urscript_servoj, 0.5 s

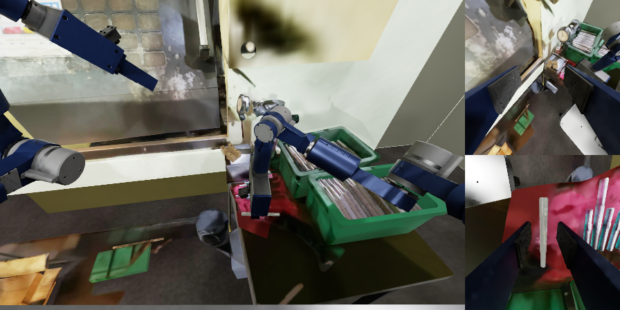R joints -22 95 29 -60 56 103 -33, 482 -72 30, -1 1 -100, 100 -2 -1, 35. L joints -165 -95 105 -106 -43 127 -15, 558 198 424, 53 -47 -71, -67 -74 0, 59. Torso joints 403. Base. Head 0 41. Camera 115 -3 588, 75 0 -66, 0 -100 0
servoj([-0.3776, 1.6507, 0.4985, -1.0523, 0.9773, 1.7952, -0.5807]) # right
rq_move(152) # right
servoj([-2.8884, -1.6570, 1.8403, -1.8413, -0.7495, 2.2165, -0.2546]) # left
rq_move(81) # left
set_torso([0.403])
set_base([0.000, 0.000, 0.0000])
set_head([-0.0002, 0.7196])

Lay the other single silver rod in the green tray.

servoj([-0.3949, 1.6506, 0.4894, -1.0452, 0.9669, 1.7749, -0.5849]) # right
rq_move(153) # right
rq_move(83) # left
set_base([0.000, 0.000, -0.0001])
set_head([-0.0001, 0.7183])
